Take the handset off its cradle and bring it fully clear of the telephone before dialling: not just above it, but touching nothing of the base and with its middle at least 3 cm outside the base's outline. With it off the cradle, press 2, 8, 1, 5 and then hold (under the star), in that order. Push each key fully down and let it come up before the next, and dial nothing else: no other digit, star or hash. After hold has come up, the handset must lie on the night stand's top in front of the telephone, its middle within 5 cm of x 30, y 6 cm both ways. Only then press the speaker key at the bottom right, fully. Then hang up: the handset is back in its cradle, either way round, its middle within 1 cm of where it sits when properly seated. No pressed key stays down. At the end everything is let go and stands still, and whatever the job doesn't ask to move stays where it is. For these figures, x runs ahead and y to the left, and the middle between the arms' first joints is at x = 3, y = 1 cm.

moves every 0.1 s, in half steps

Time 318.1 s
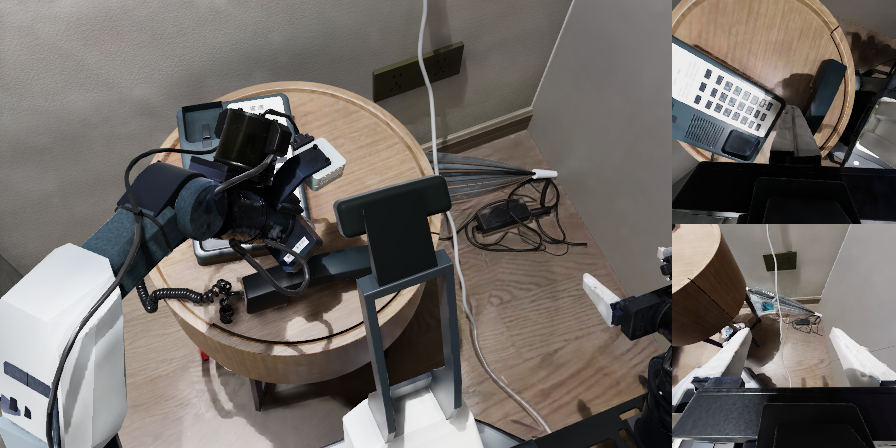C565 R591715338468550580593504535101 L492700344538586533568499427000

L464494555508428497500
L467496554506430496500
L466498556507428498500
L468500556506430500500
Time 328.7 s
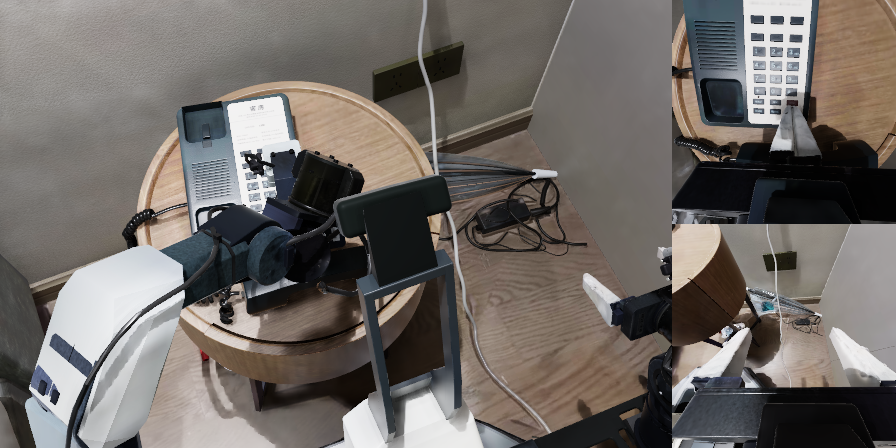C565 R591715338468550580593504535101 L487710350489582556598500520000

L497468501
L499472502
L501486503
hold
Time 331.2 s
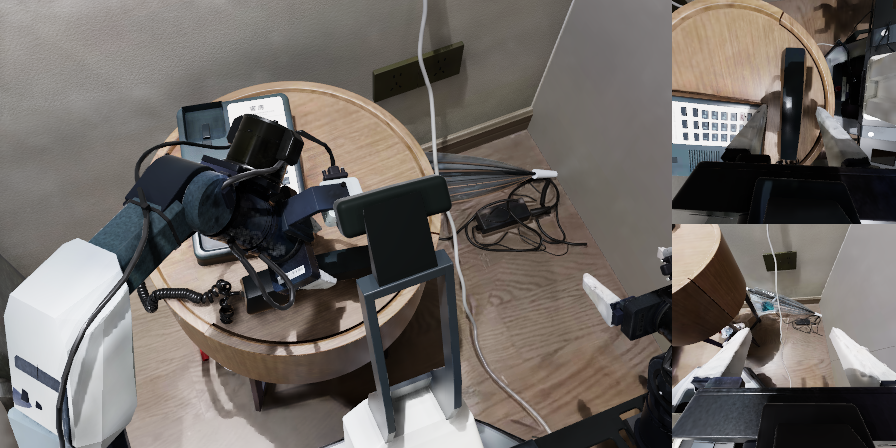C565 R591715338468550580593504535101 L497701334546588513528500404062

hold
hold
hold
L501514498500502500495
L501528498499504497495
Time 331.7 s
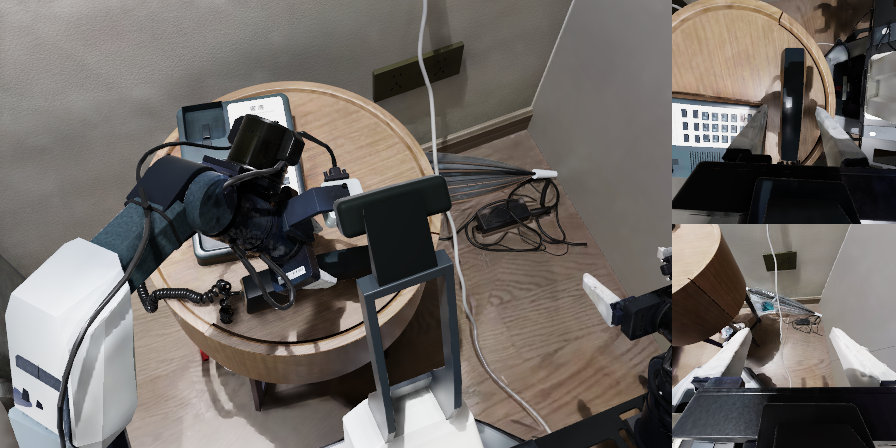C565 R591715338468550580593504535101 L497702334547587513526500404060

L500544496
L498550499
L499542497
L498530499
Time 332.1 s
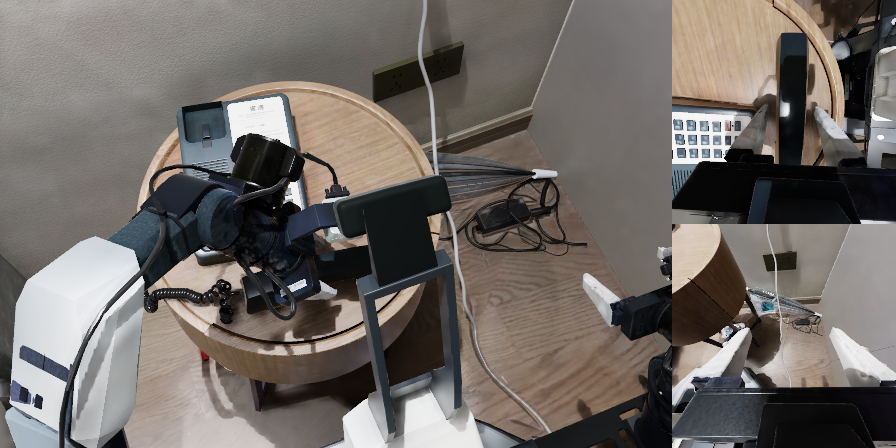C565 R591715338468550580593504535101 L498711334547587511526499403058

L497516501
L497510501
L499502502502500501466
L500500500502500501466
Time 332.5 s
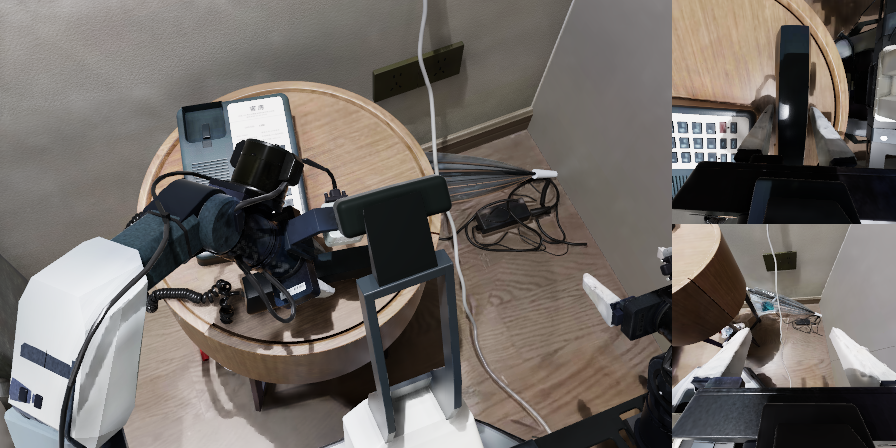C565 R591715338468550580593504535101 L497713334547588511526499403042

L502498501500500500479
L499500502501500498487
L499500502501500498487
L500500500502500501487
L500484500
L500468500
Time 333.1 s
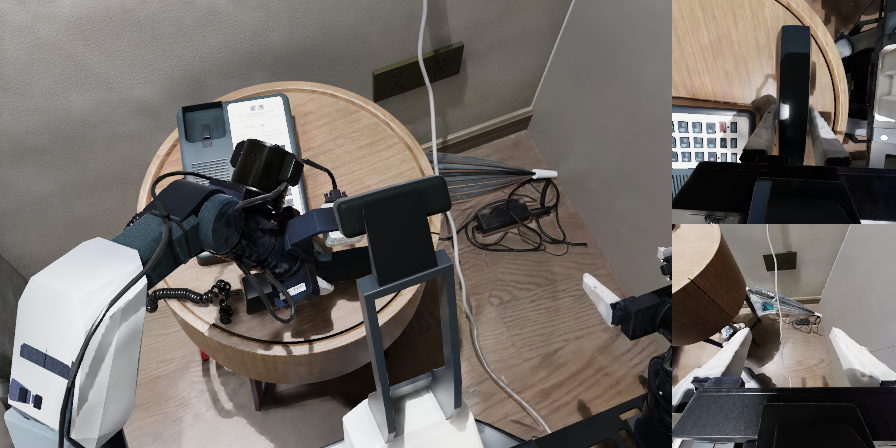C565 R591715338468550580593504535101 L497712333546588511525499403038

L499444502
L502426505
L504446506
L505476504
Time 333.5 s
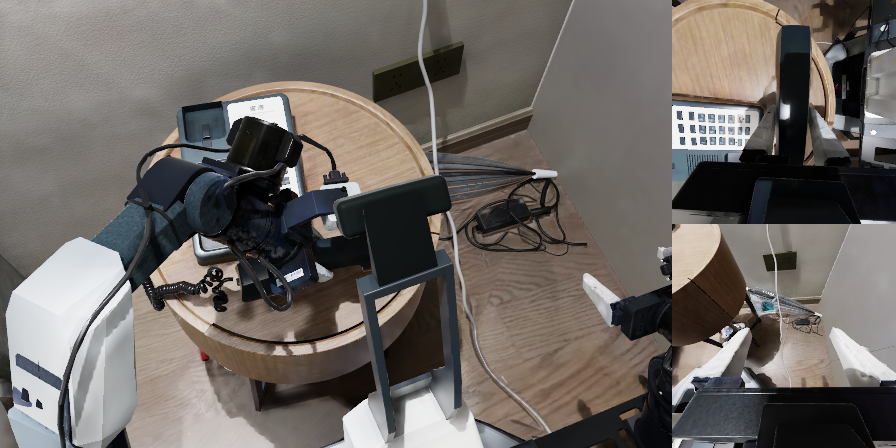C565 R591715338468550580593504535101 L497703334547588512525500403038

L502496501
hold
L502496501
L502496501
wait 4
L491496507501490498490
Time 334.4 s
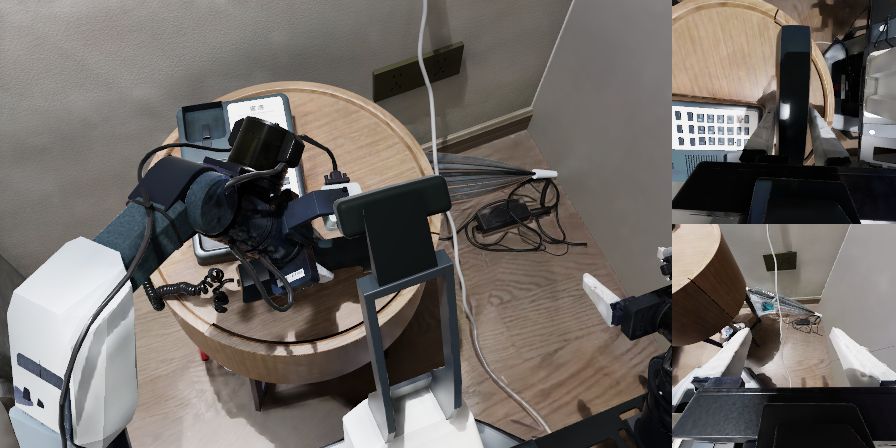C565 R591715338468550580593504535101 L497702333547588512526499403038

L483494517501480498490
L464490533501462496490
L451490546503446497490
L440488552505436498490
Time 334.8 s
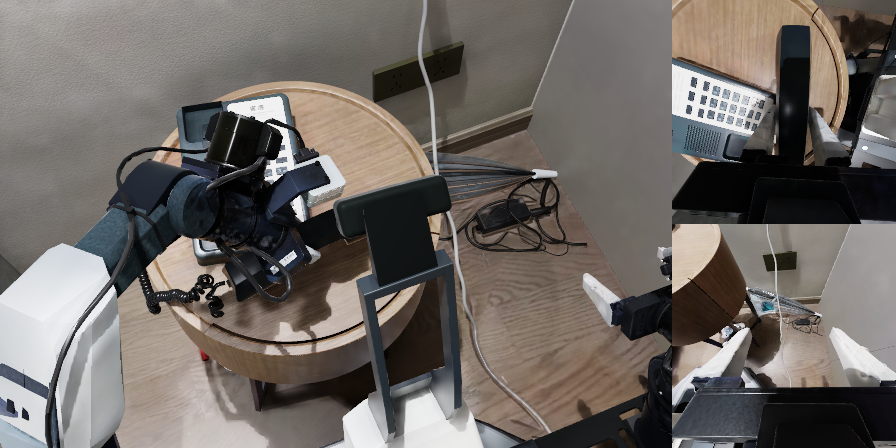C565 R591715338468550580593504535101 L491701340543587525553498415038

L439484554506434496490
L436482557506432496490
L434484556508432497490
L434486556508432497490
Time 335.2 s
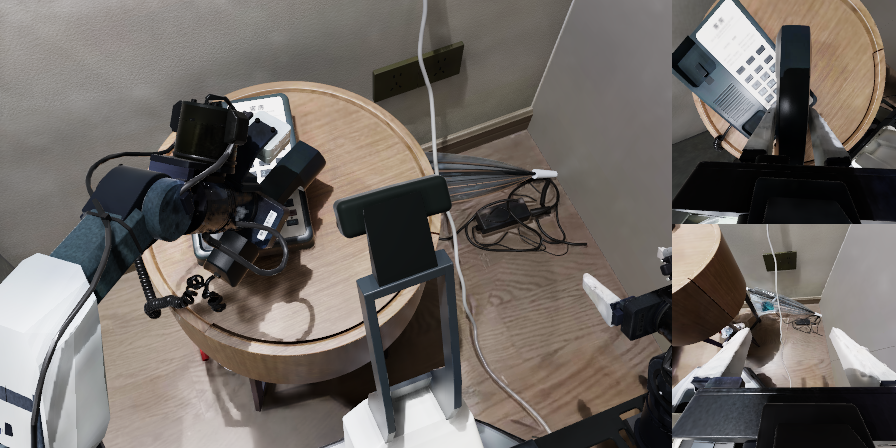C565 R591715338468550580593504535101 L479698351527585545587498450038

L436486557507432498490
L438486558507432498490
L441488559509434499490
L449498551506444502490
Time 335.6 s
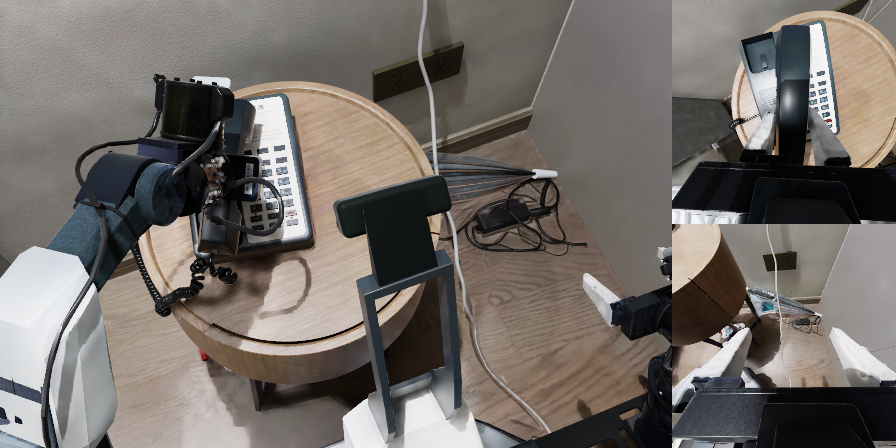C565 R591715338468550580593504535101 L467695361503582557600499496038

L456506543504452501490
L469518531501466503490
L476526523499476502490
L487524512499488502490
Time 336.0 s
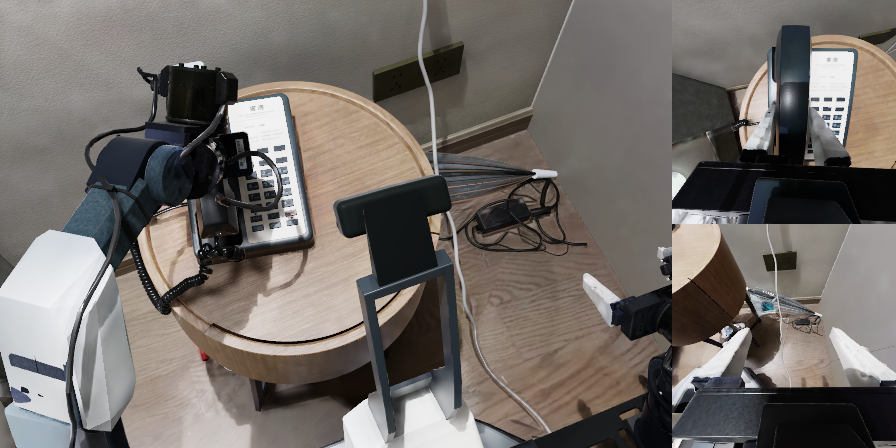C565 R591715338468550580593504535101 L461697366491582557598499517038

L491518507
L497508503
L495502502
L495500502
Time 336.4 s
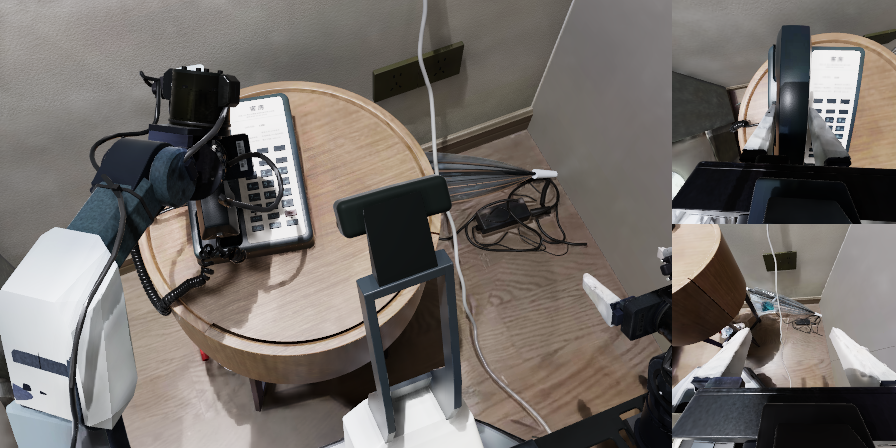C565 R591715338468550580593504535101 L461699366490582556598500518038

L495500502
L495500502
L495498502
hold
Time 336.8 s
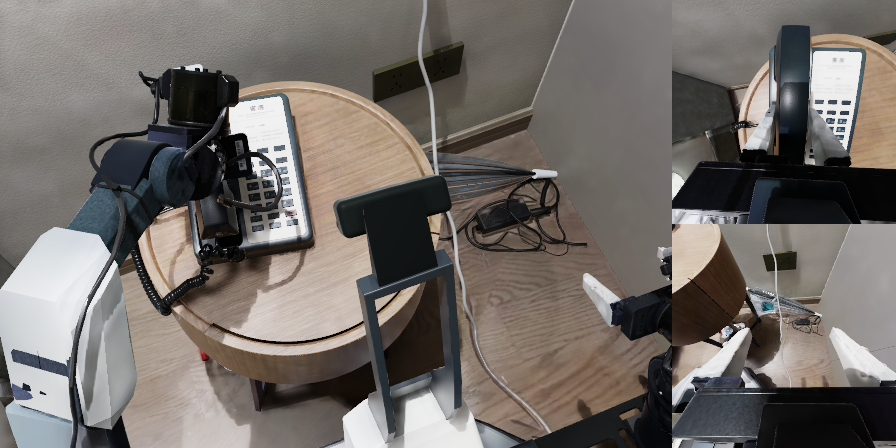C565 R591715338468550580593504535101 L461699367489582557598500519038

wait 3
L500510500
L501522498
L500530496
L500532494
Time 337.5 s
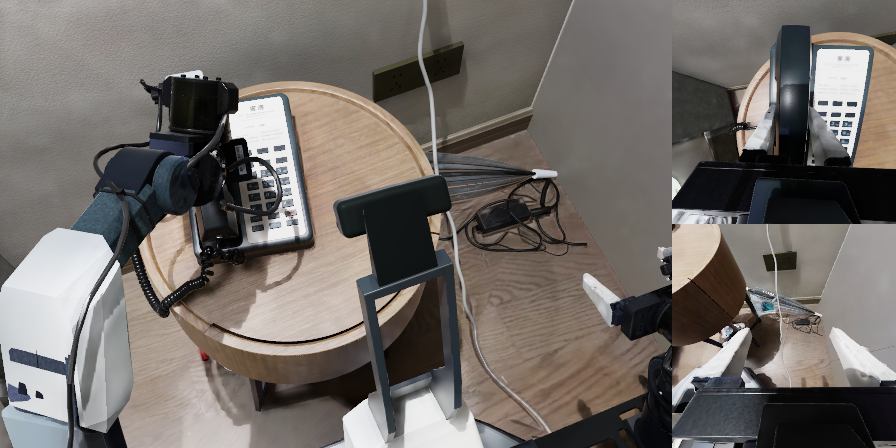C565 R591715338468550580593504535101 L460703367488581557598500520038

L502526494
L503518497
L503512497499500497526
L501506496499500497526
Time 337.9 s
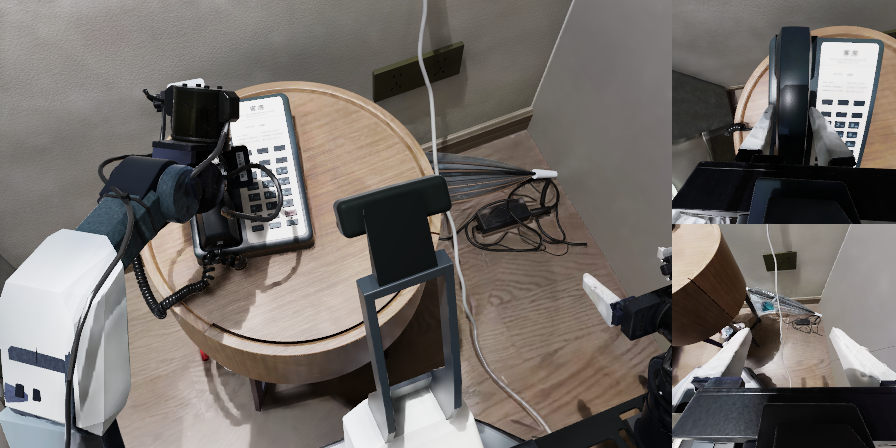C565 R591715338468550580593504535101 L460705367488581558598500520052

L501506496498502499518
L503508497
L503510497
L503512497
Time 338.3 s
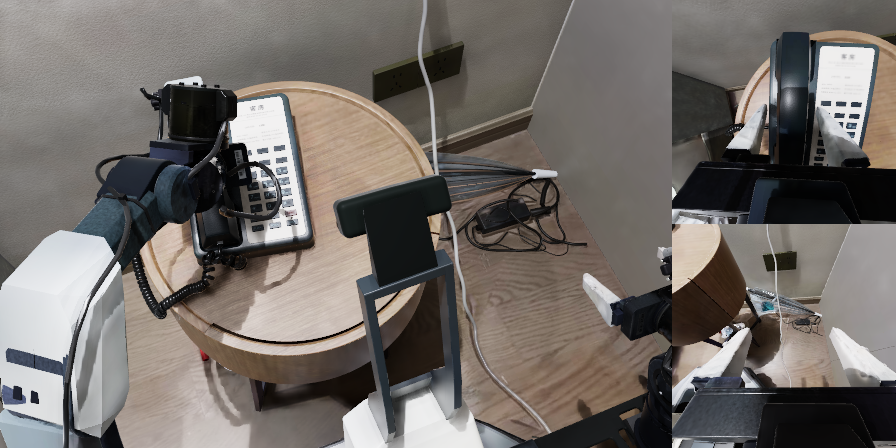C565 R591715338468550580593504535101 L460704367489580559598499520062

L503510497
L501508496
L501506498
L503504499
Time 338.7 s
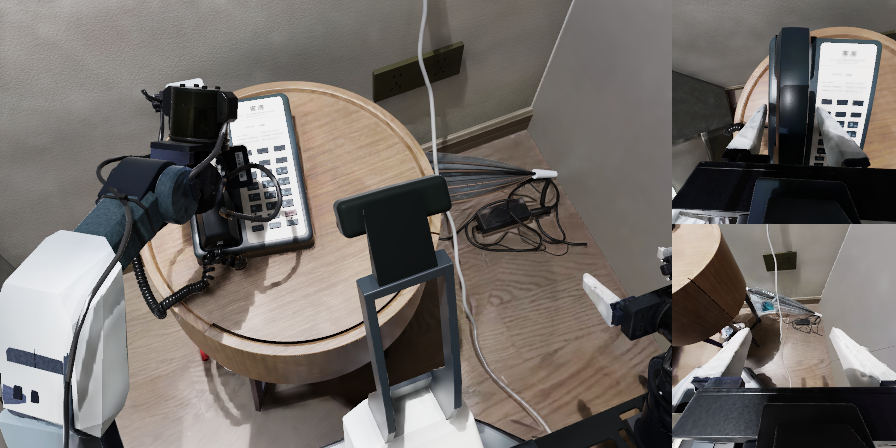C565 R591715338468550580593504535101 L460705366489581558598499520062

hold
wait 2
L500484500
L500468500
L500442500
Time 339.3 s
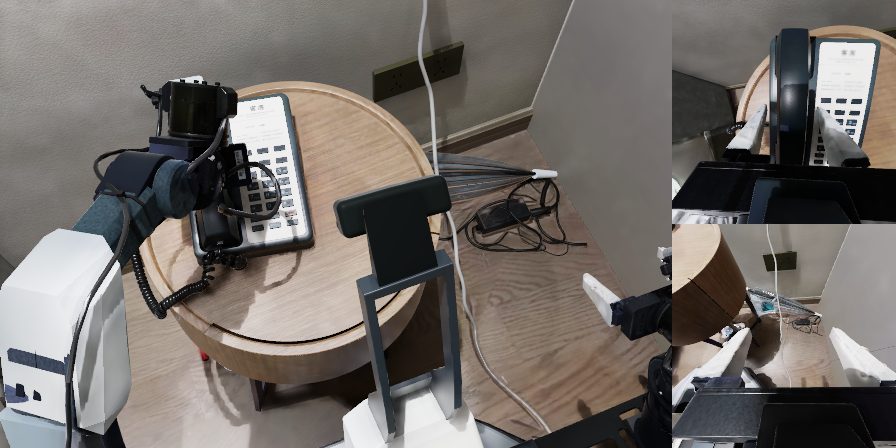C565 R591715338468550580593504535101 L460702366489582556598500519062

L503426497
L505428481
L509436465
L510456461
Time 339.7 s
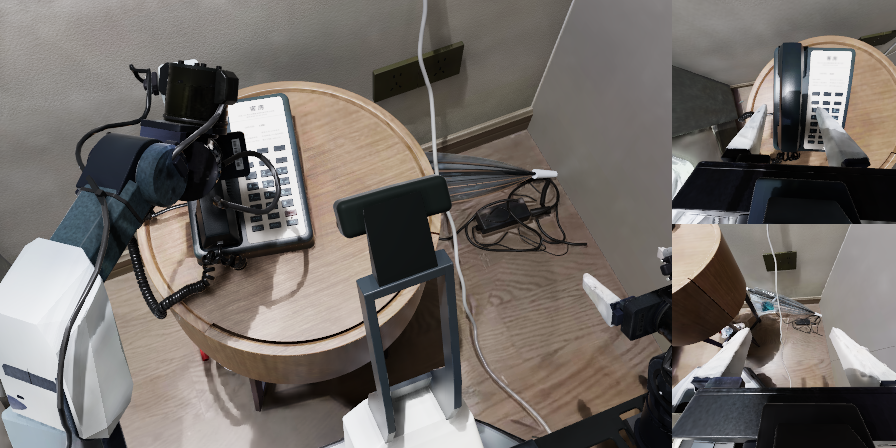C565 R591715338468550580593504535101 L461691362489582556598500519062

L508464469
L501478479
L501486485
L499494491
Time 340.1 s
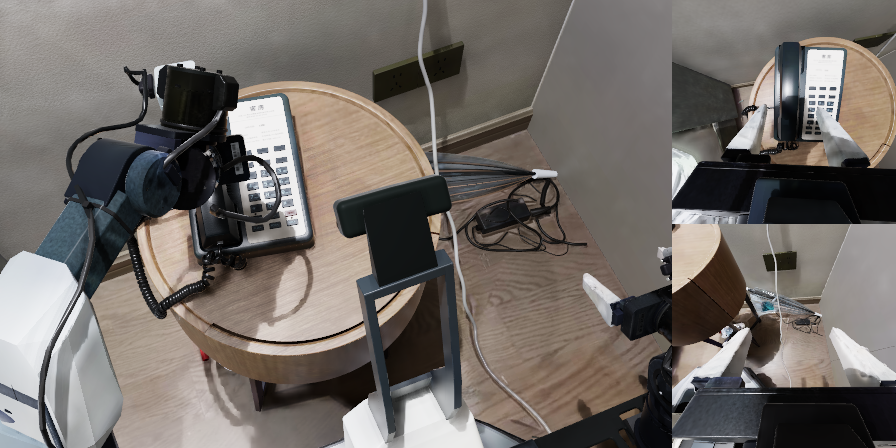C565 R591715338468550580593504535101 L462687359489581558598499519062

L500496496
hold
hold
hold
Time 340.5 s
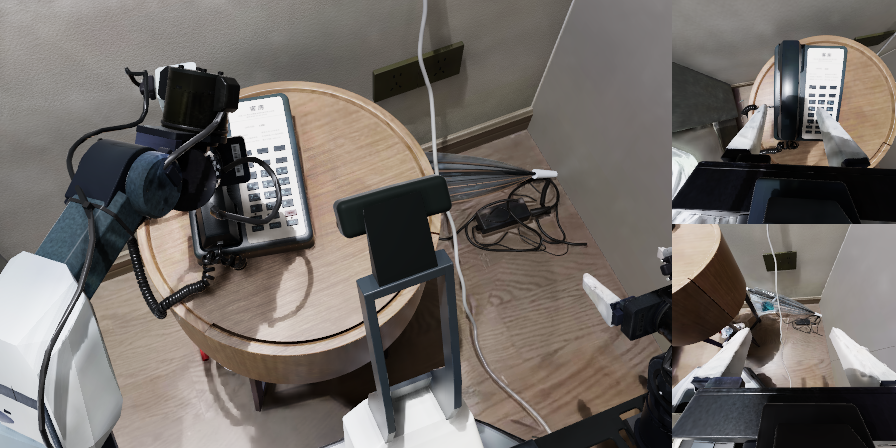C565 R591715338468550580593504535101 L462687358489581557598500519062

hold
hold
hold
hold
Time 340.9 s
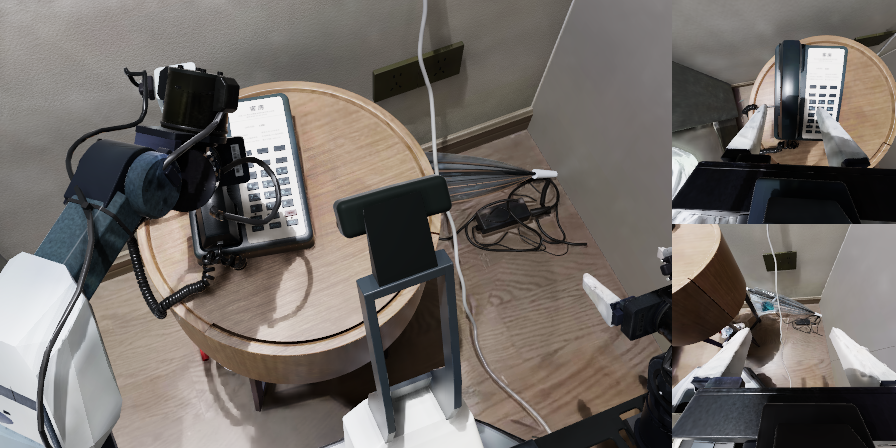C565 R591715338468550580593504535101 L462687358489581557598500519062

hold
hold
hold
hold
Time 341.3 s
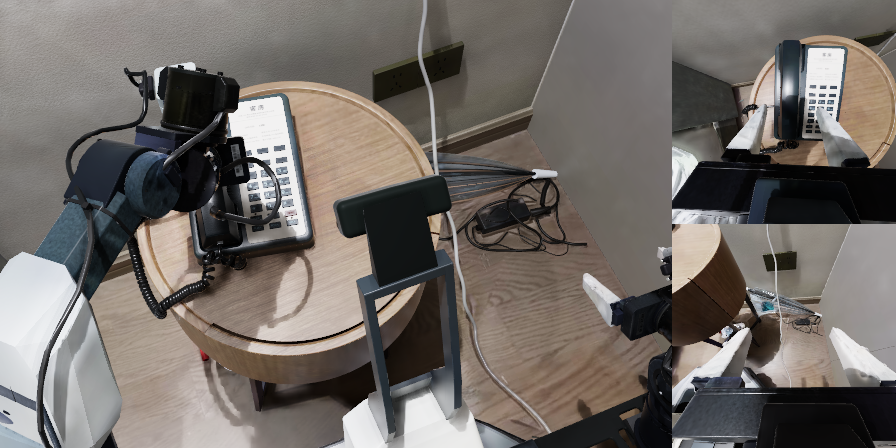C565 R591715338468550580593504535101 L462687358489581557598500519062

done
